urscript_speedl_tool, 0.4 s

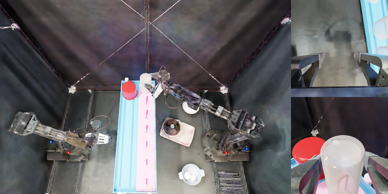R -6 825 502, -83 21 52, 53 -1 85, 56. L -278 1130 253, 28 89 36, 96 -23 -18, 62. Camera 1213, -1 90 43, 100 1 0

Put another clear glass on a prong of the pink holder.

speedl(in_tool([0.002, 0.000, 0.000, 0.00, 0.01, 0.00]), a=5) # right
rq_move(0) # right
speedl(in_tool([0.000, 0.000, 0.000, 0.00, 0.00, 0.00]), a=5) # left
rq_move(2) # left
